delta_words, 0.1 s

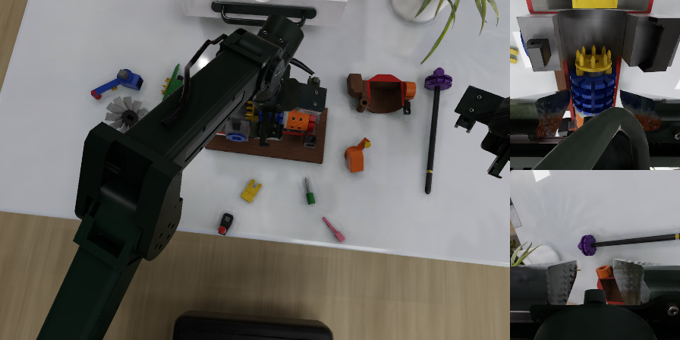R 412 566 234, 17 83 53, -35 55 -75, 39. L 38 668 286, 20 97 10, 13 -13 98, 68. Camera 773, 0 97 24, 100 0 0

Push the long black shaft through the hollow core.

R right 1 down 22 away 14 tipnear 1 cw 10 tipleft 13 close 3 L left 7 up 24 near 5 tipnear 1 open 2
